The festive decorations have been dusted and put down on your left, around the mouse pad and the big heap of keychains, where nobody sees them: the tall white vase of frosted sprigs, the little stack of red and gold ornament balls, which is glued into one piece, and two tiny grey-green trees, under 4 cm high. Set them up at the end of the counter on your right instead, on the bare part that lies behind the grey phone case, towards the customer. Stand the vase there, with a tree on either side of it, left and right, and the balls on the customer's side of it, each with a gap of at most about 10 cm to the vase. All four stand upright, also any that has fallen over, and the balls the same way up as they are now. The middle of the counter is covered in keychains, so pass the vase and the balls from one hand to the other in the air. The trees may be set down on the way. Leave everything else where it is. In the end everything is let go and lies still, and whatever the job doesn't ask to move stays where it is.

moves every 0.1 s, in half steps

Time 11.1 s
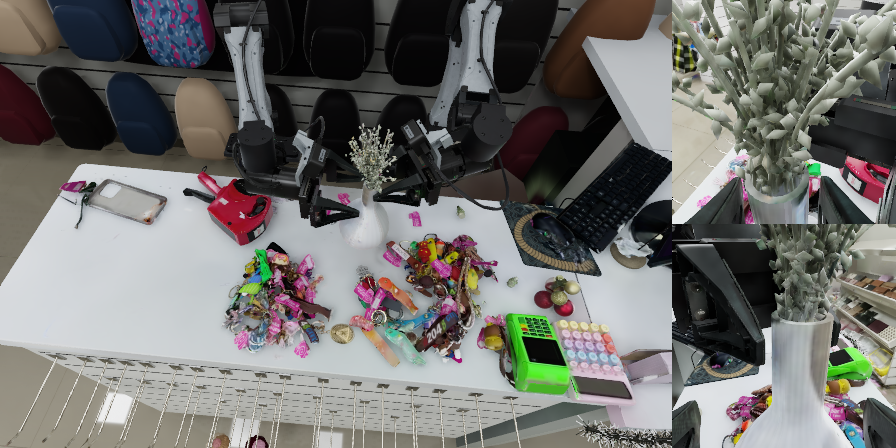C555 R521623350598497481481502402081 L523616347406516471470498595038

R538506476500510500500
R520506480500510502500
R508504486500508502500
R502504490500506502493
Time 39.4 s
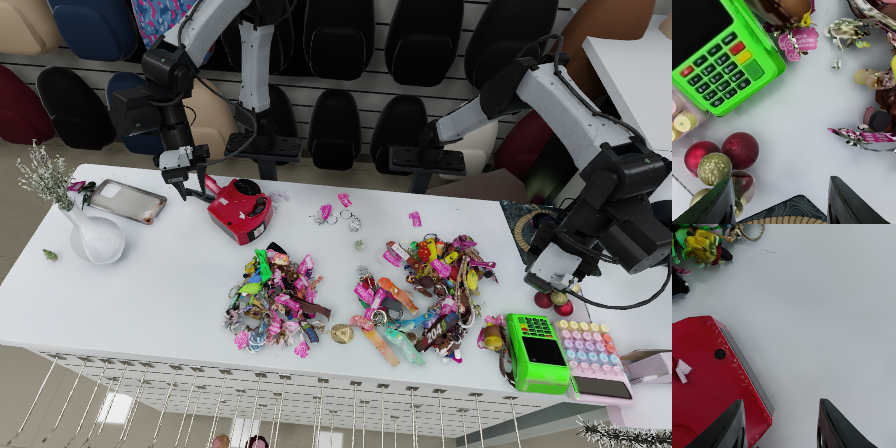C555 R436652370516585449405500470037 L607653327496599489422504563047

R644510502526502506500 L636484474496506476500
R638510502524504508500 L596512489506506484500
R636510502520506508500 L560534499514506494500
R632508498516506508500 L524540512516504500500
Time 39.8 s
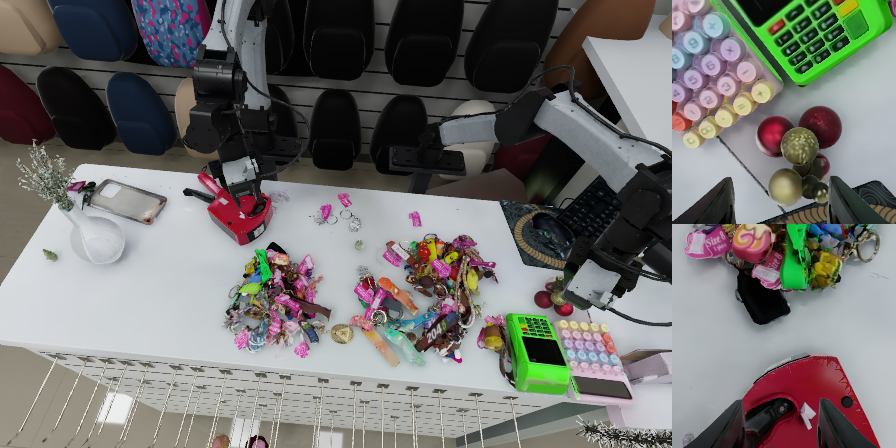C555 R464654368519590461409502460037 L625656321504599488424511564047

R630506490512506510500 L510530516512502500500
R628504480506506510500 L504504516
R632502476502504508500 L504488512
R634500472498504506500 L506478506
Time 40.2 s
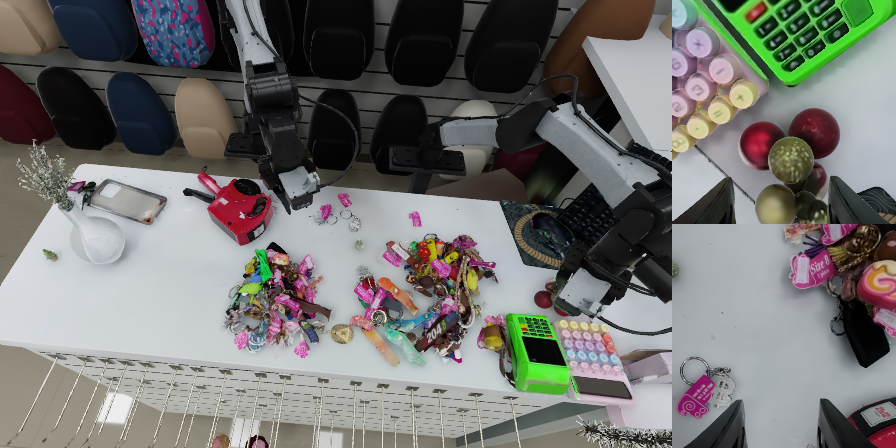C555 R493657367519594471412503452037 L625664322503600495424505565047

R636500470494502504500 L506474506
R622508470492502504505 L506472506
R606518473492504504505 L506472506
R572534477492506504500 L504472506
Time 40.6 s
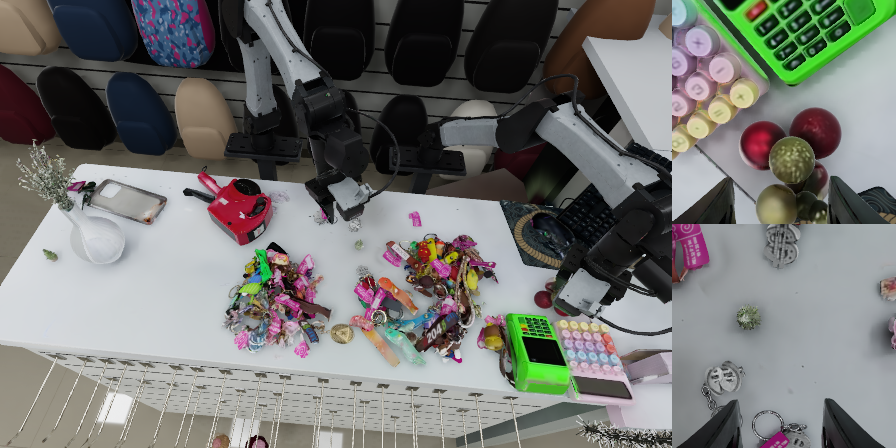C555 R513661365519595474415502447041 L626664322503600495424506565047

R548546479492508502500 L502472506
R526538482490508502500 L500474504
R514530486490508502500 L500476504
R502518490492506502500 L500484504
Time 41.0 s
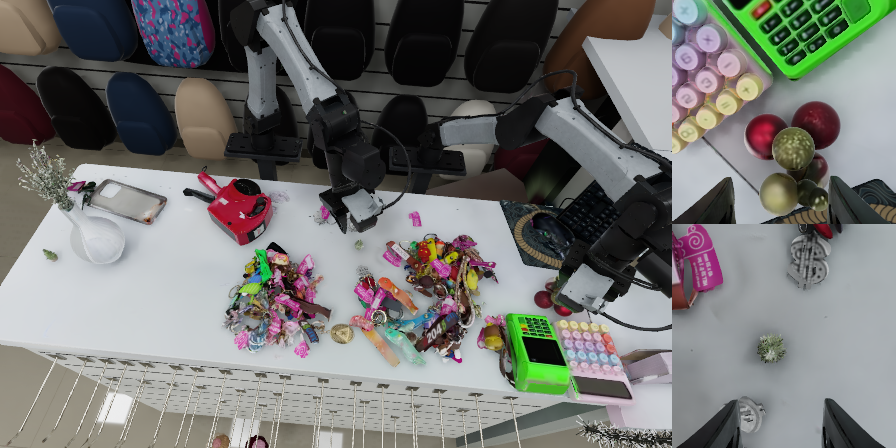C555 R520668363519594472414502449041 L626660323504600493425508565047

R496508492492506504500 L500496502
R494502494494504504500
R492502496494504506500 L502504500
R490502498496502506500 L502504498
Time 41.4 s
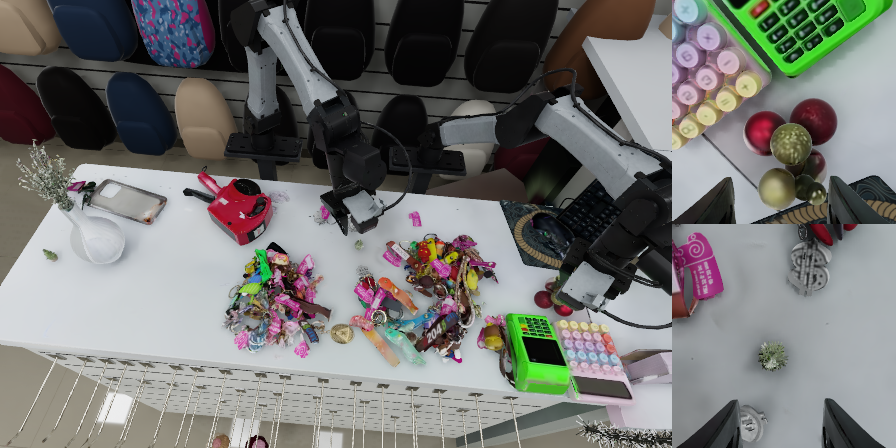C555 R521669363519594471414502450041 L626660323504600493425508565047

R490502498496502506500 L502504498
R492502500498502506500 L502504498
R494502502 L502504498
L502504498
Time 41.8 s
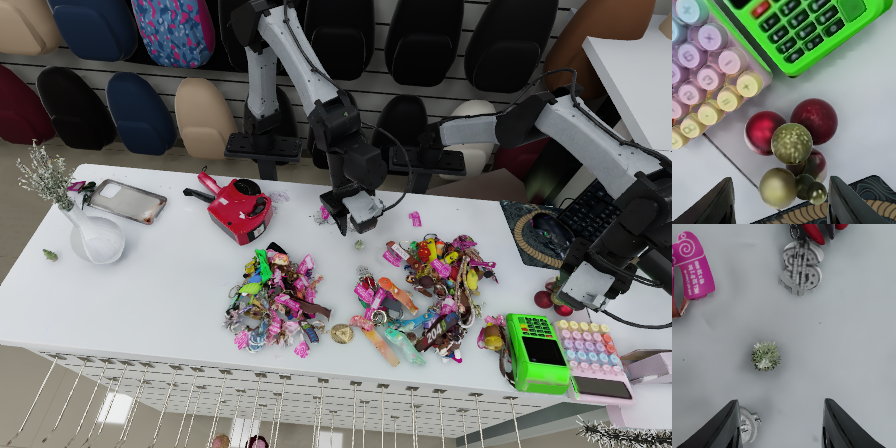C555 R520669362517594469413499450041 L626660323504600493425508565047

L502506500
L500506500
L500506500
L500506500
R506506500 L502516502504500502500
R512512500 L502524506508500504500
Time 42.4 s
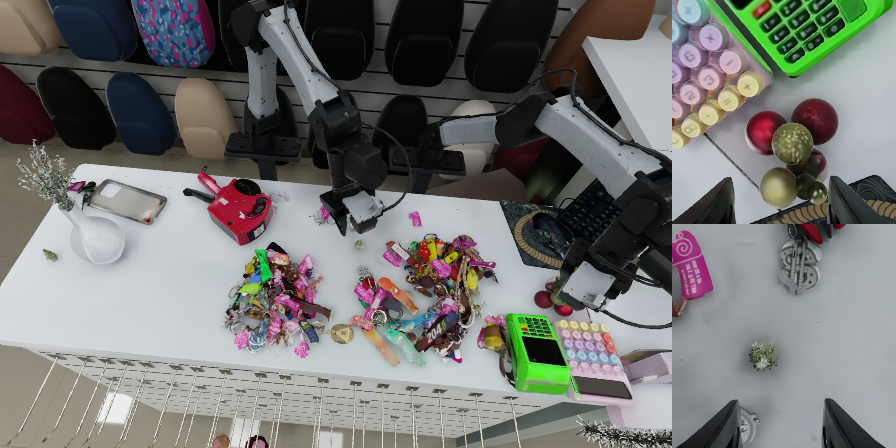C555 R520669363516594469413499451041 L626659323505600493425508565047

R524528496 L504544508510500506500
R532540490 L504566512514500508500
R532546480 L502576512516500508500
R528542474496500496500 L498582508518500510500
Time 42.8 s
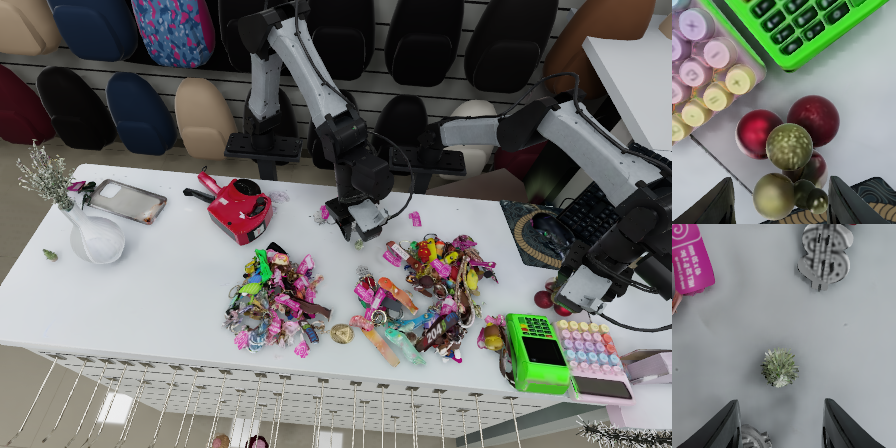C555 R523677363514595472413498450041 L627665324503600497424504565047

R522528472494502494500 L496572502514502508500
R518520474492502494500 L496558502508502506500
R514510480494500494500 L498534500
R508506486496500496500 L496522500
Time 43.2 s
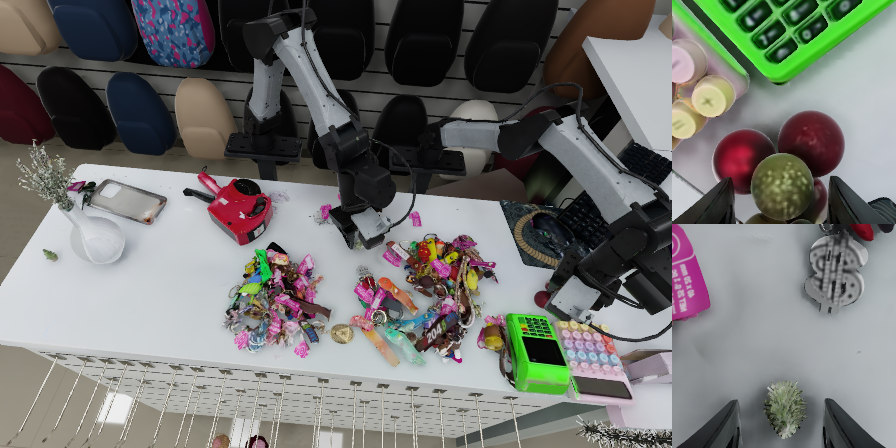C555 R525680361516594470413499450041 L627672325500600502425499566047

R506502490 L498510498
R504502492 L496510500
R504502492498500498493 L496510502502500502493
R504504492498500498493 L496510502502500502493
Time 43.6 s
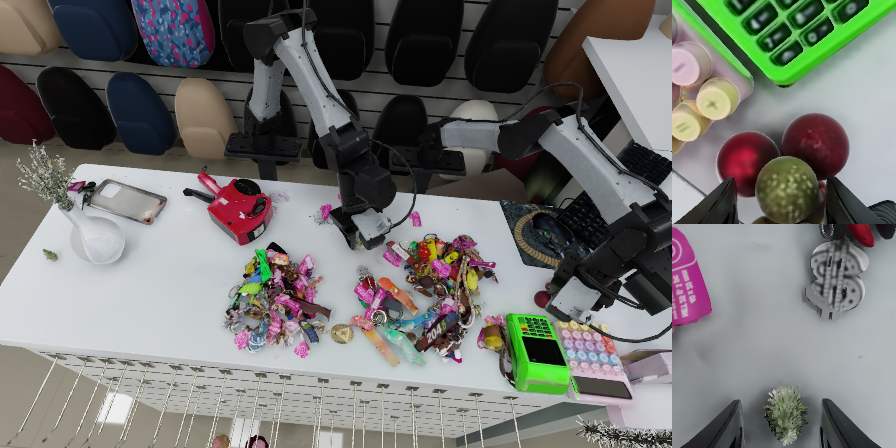C555 R525680360516594470413499450037 L627672325501600501425500566042

R502504494498500498486 L496510502502500502486
R502502496498500500486 L496510502502500502486
R500500498500500500486 L496508502502500502486
R500500498500500500486 L496504500500500502486
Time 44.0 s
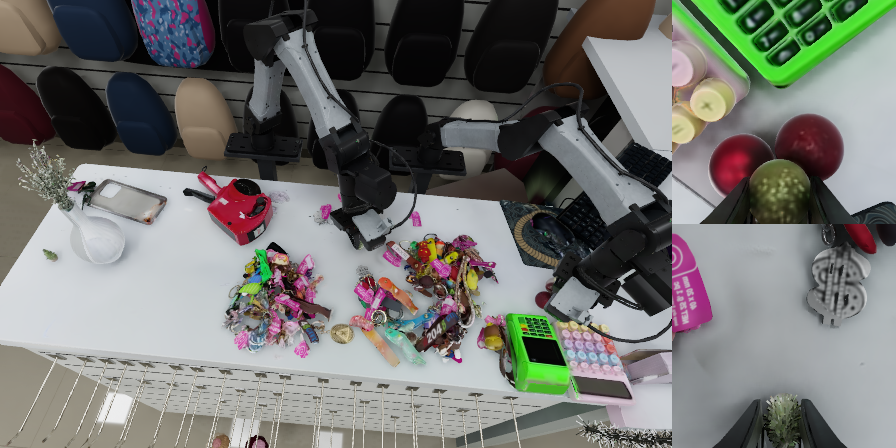C555 R526681360517594469413499450017 L627673325500600502425499566028

R498500498500500500488 L496504500500500502486
R500500500500500500491 L496504500500500500493
R500500500500500500491 L498504500500500500493
R500500500500500500495 L498504500500500500493
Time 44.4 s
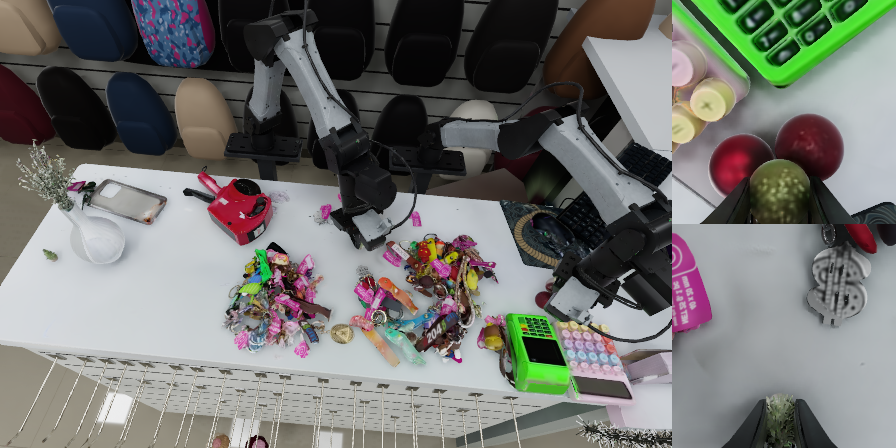C555 R526681360517594469413499450014 L627673325501600502425499566028

R500500500500500500495 L498504500
R500500500500500500495 L498504500
L498504500
L498504500
L498504500
R500490500 L500494500
R500478500 L500484500498500500490
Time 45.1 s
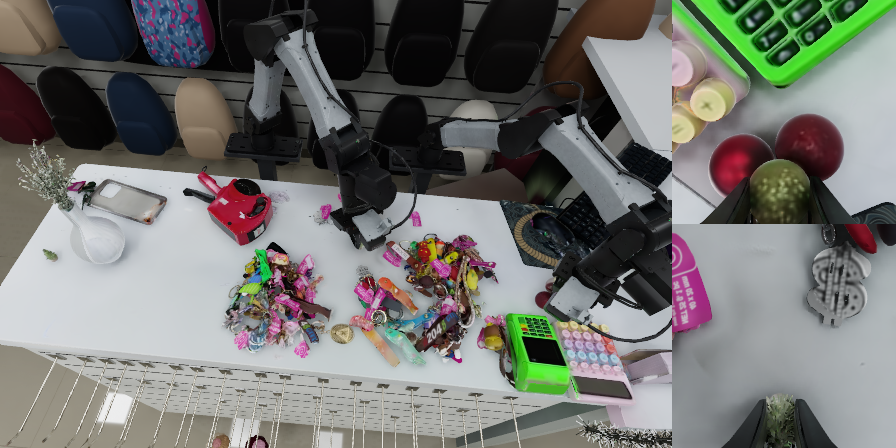C555 R526681360517594469413499450014 L627673325501600501425499566028

R500448500 L500454500490500496490
R500418500 L500424498484500492490
R484392496498506498490 L496388498478498490490
R464376494496514498490 L494352494470496486490
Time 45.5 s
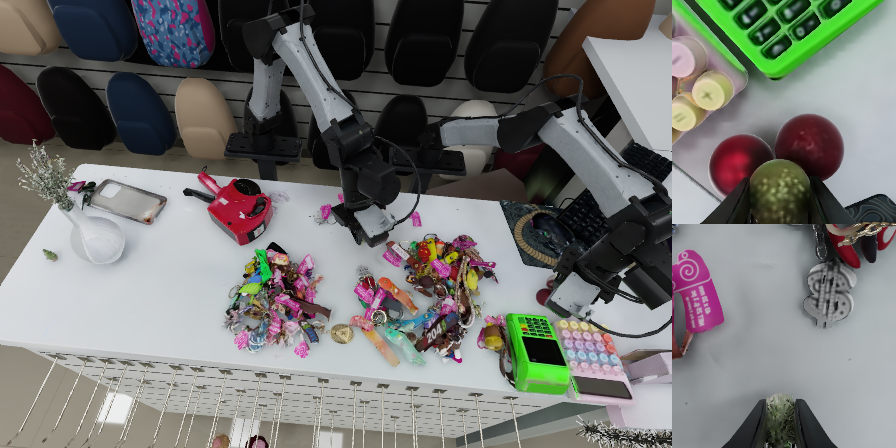C555 R525673359516594470413499451014 L626669325502600499425502566028

R414392493498532498490 L466350502478480492490
R372416490498550500490 L438366515490466500490
R340444488500562502490 L390406529504444508490
R328464494502566502490 L355442544512428512490
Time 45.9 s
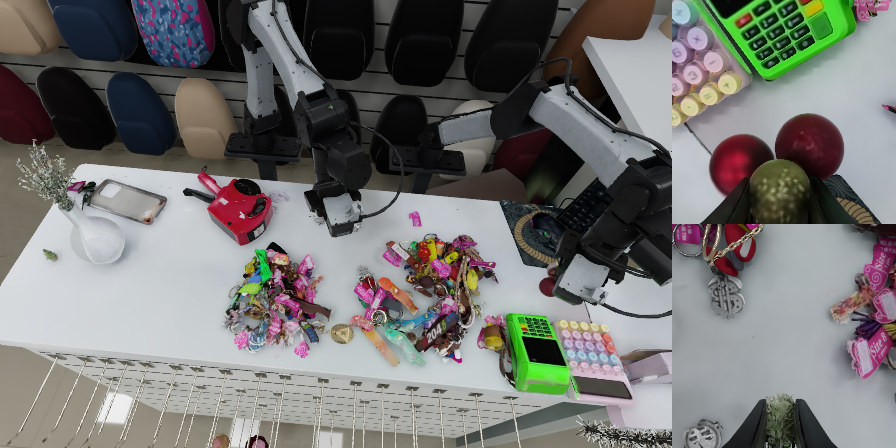C555 R507662355509593465404499473014 L616655326503600496416505554028

R328472496504568502490 L337458556514414512490
R332470496502568502490 L339458558510404506490
R336470494500566500490 L349456550502398500490
R336474496500564500490 L355458546496394498490
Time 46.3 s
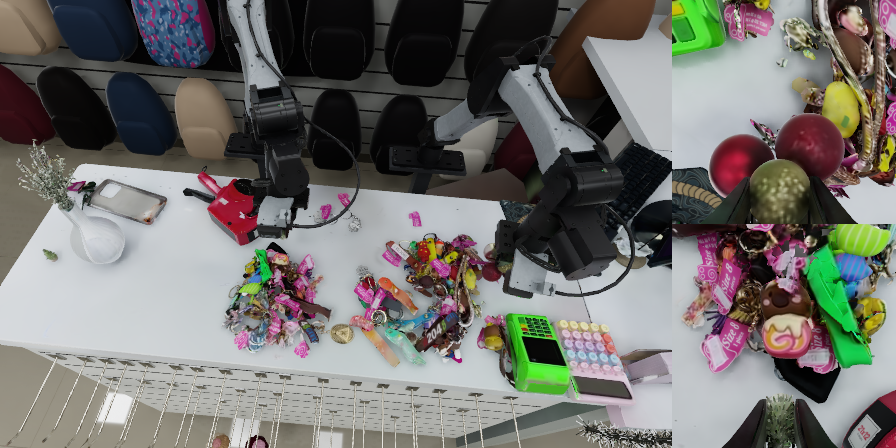C555 R480659351496594465400499510014 L590654334501600505402500518028

R336482498500558502490 L351464546494394498490
R340490498500554502490 L343474548496394500490
R344496496498548502490 L337486548498396502490
R346504492498544502490 L348478538492392498490
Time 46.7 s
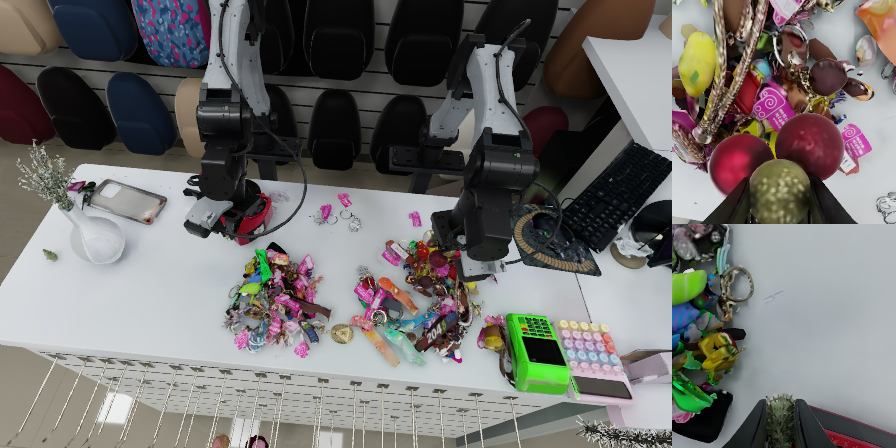C555 R453659350485594469408499540014 L562654343501600508403503476028

R346510484498540502490 L358468532488390496490
R346514474498538502490 L360462530486388496490
R352508468494534502490 L372464530488398498490
R358504464492532502490 L388466525488404498490
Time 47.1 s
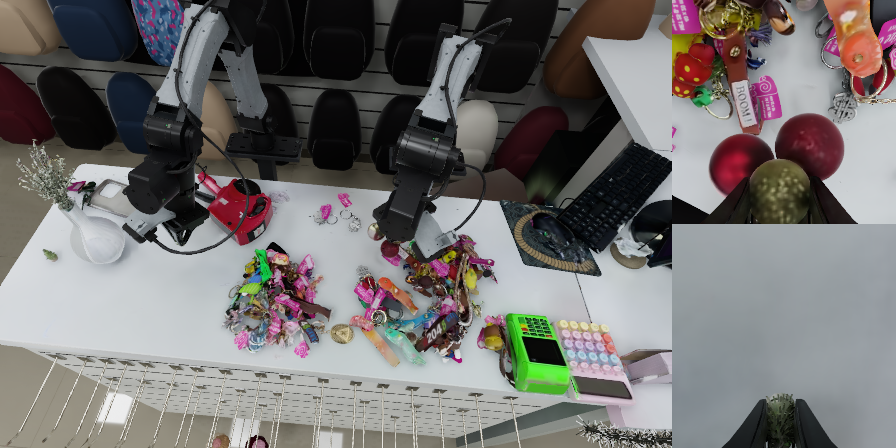C555 R427665349478595476421497561014 L537654350500600507422505437028

R388514469492524502490 L422466511488424498490
R414526473492518502490 L450468501490440498490
R454544481494508502490 L480476494492458498490
R478554480494502502490 L496484492496472496490
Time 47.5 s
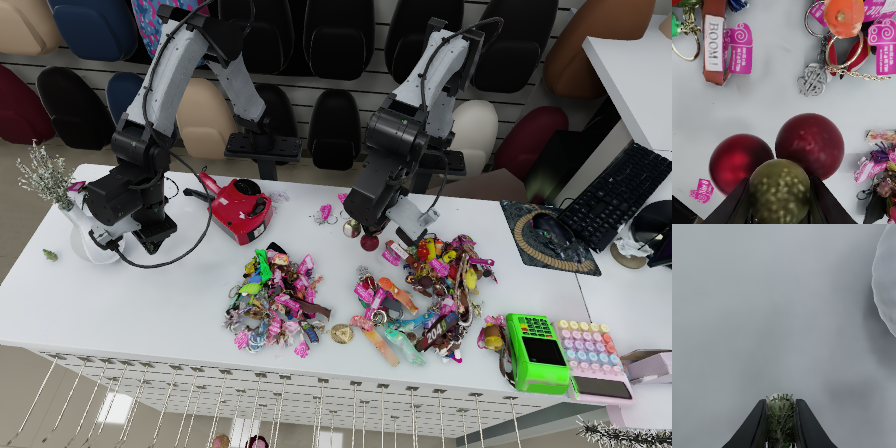C555 R413671347475594478429498570014 L528652351499600503441502419028

R494552484494498502490 L504486494496484496490
R498548492 L504486492496490496490
R498532492 L504484492496494496490
R496520488494498502490 L506484492496496496490
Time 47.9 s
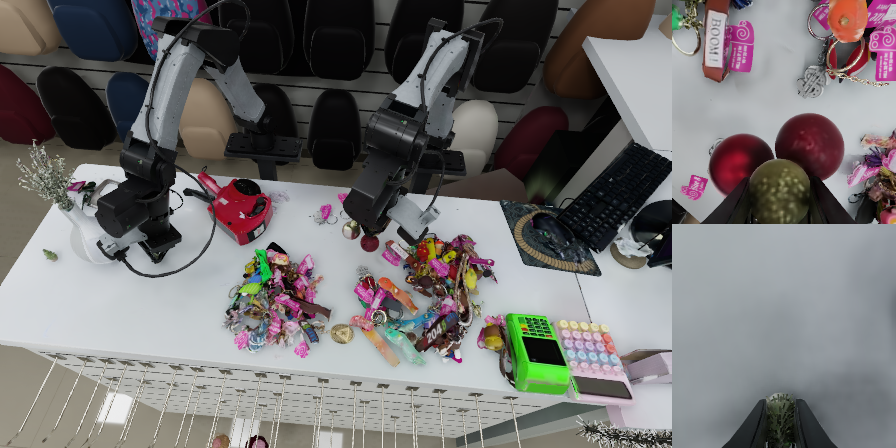C555 R412679347475594478429498570014 L528651351499600503445501417028

R496510490 L506486496
R500504492 L508492500
R502502496 L508496502
L506498500
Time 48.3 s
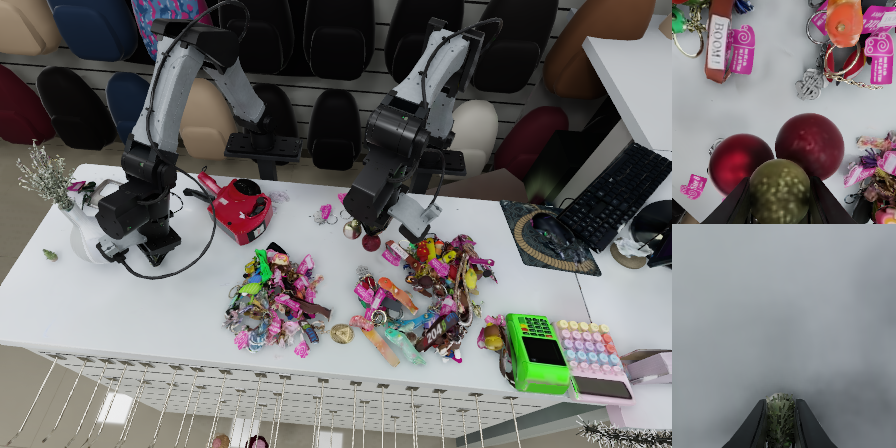C555 R412680345474594476429498570014 L528650351500600502446501416028

hold
hold
hold
hold
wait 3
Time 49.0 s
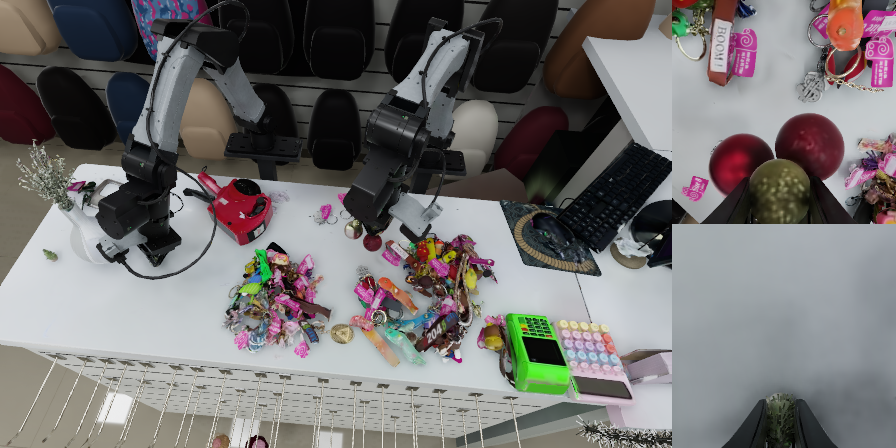C555 R412680345474593476429498570014 L529650350501600502446502416028

R500500502500500500525
R500500502500500500525
R504488504500500500518
R506474506
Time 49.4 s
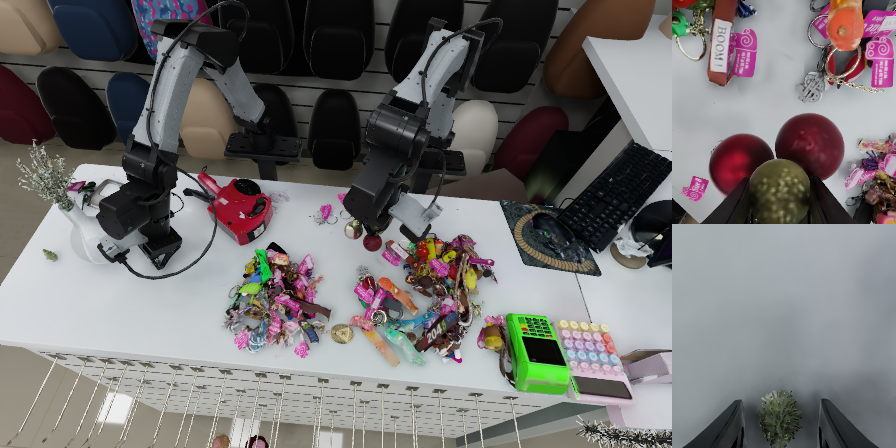C555 R412681346474594476428498570038 L529650350501600502446502416028

R516442516
R526410524
R554372525
R576348523
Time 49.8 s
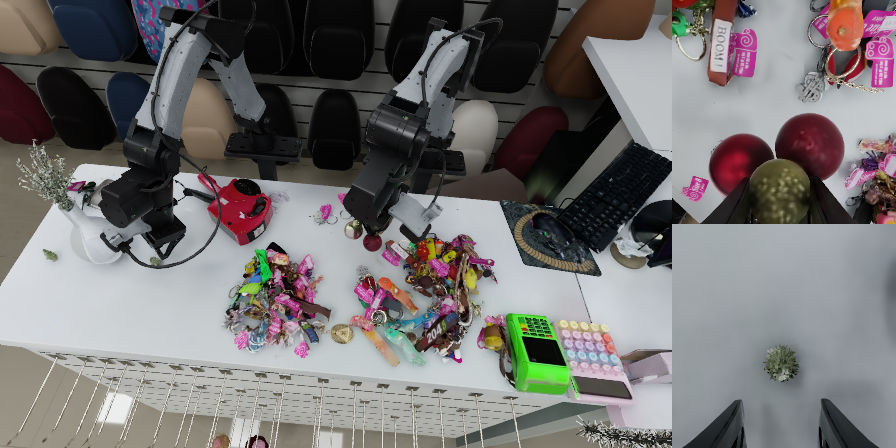C555 R417672349476594477427498568038 L529650350501600502446502416028

R592358523492488506500
R598380531490478508500
R599418539486460512505
R599448541482444516505
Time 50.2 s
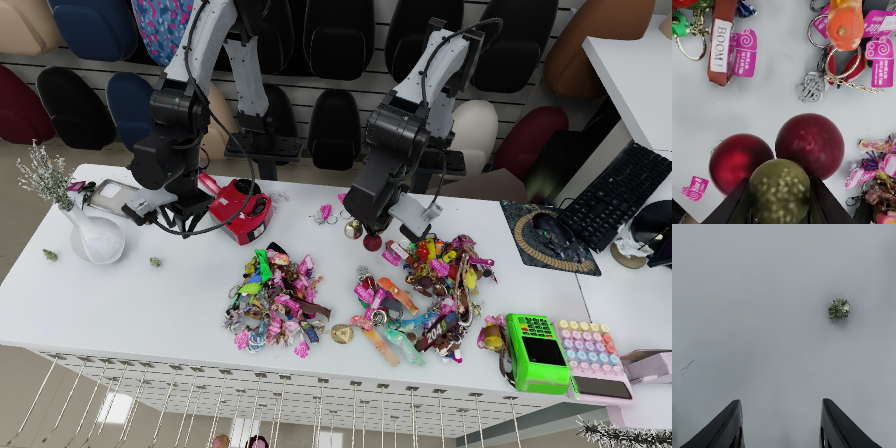C555 R432655350477591467419501559039 L529650350501600502446502416028

R598464535476430516506
R598462515466420516500
R602454501458414511505
R608450497454412509500
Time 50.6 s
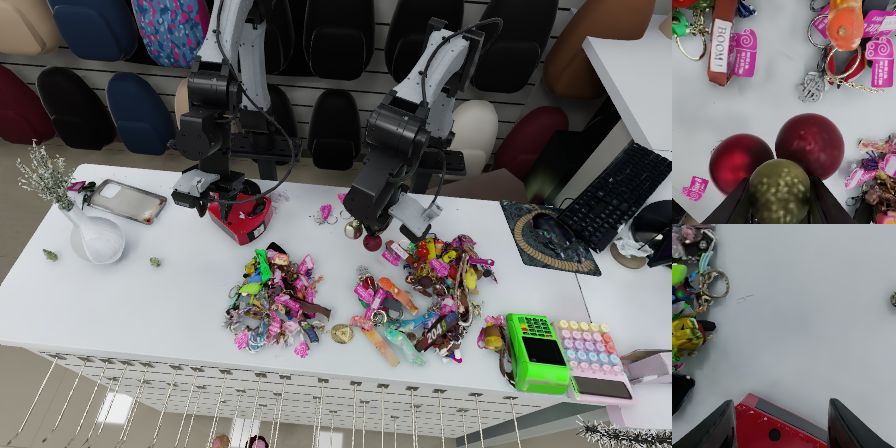C555 R449654358489586450402500521047 L529650350501600502446502416028

R612448495452410503505
R616448496450408499500
R618448498452406493505
R624448500452404489500
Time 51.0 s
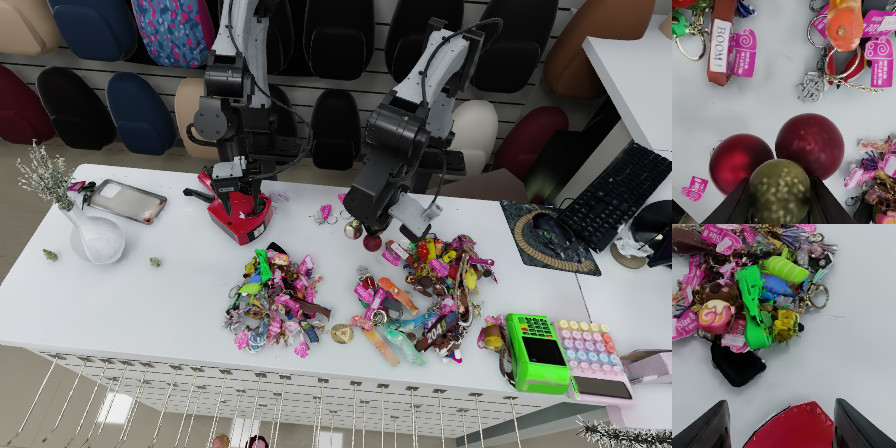C555 R465651360516575436403502478053 L529650350501600502446502416028

R628448504452404483505
R632448510454402479500
R634446516456404475505
R634444518458404471500
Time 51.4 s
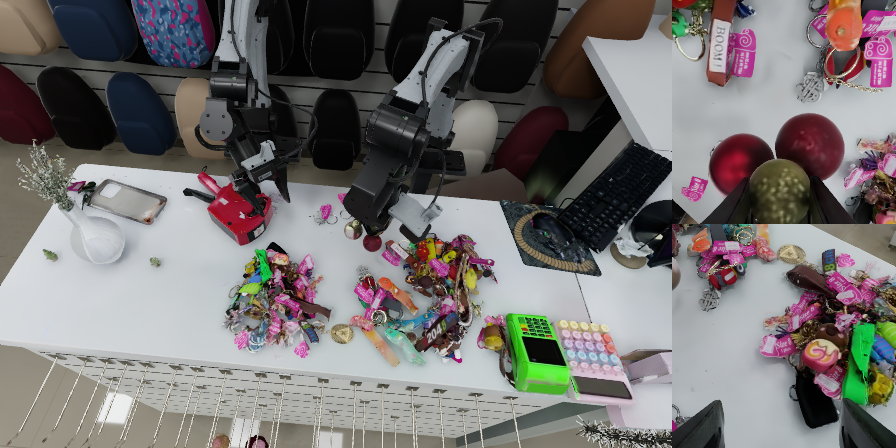C555 R482648361551561440422504437059 L529650350501600502446502416028

R626460516466414472500
R618472514472424472500
R602484501476448478500
R586492489478466484500
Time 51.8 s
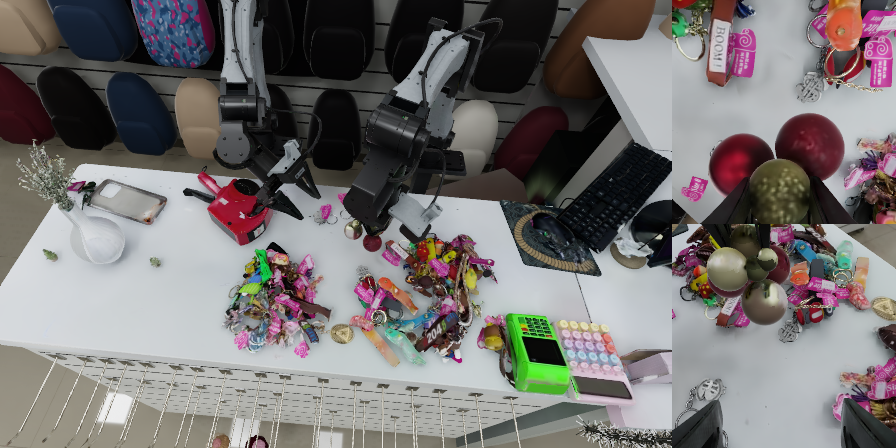C555 R497649363574551456446506416059 L529650350501600502446502416028

R562492485482482488500
R542492483486492490500
R524484486490496492500
R514480490492498494500
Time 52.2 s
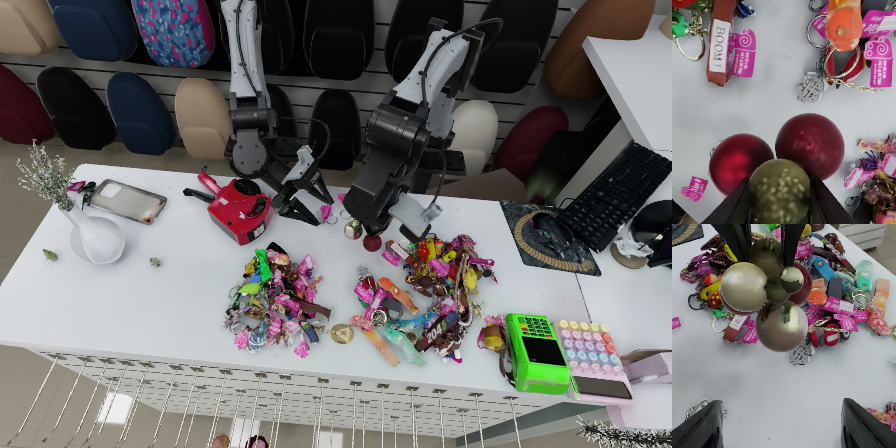C555 R504651361579547459453502412059 L529650350501600502446502416028

R508480494494500494500
R508480498496500494500
R506482498
R506486502
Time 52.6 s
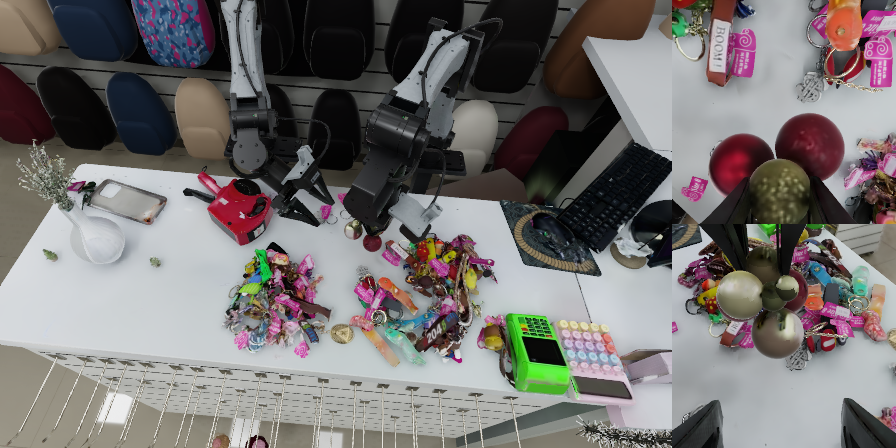C555 R504651360579545458453501412059 L529650350501600502446502416028

R506488502
R504488502
R504490504
R502492502
